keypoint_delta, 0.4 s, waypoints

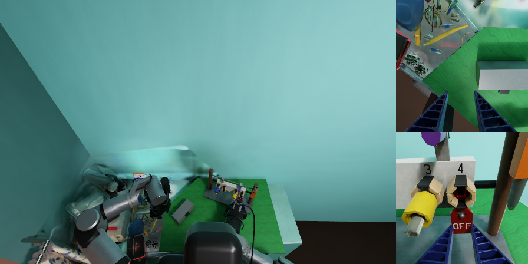R 235 1118 519, 37 22 90, 93 0 -38, 28. L -206 1045 409, -3 100 2, 65 0 76, 40. Camera 1267, -1 71 71, 100 2 0

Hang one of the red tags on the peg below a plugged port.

R502501506527500489476500510 L500500500502500503496500497
